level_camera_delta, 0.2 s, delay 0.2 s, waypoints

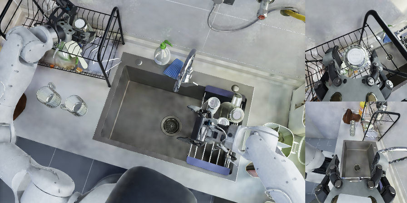R 97 843 165, -87 36 35, 32 -14 94, 102. L -258 878 542, 55 56 62, 75 0 -67, 87. Camera 1173, 0 96 27, 100 0 0

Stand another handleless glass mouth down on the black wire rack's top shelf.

R500500500499500500501 L496479495499500501501
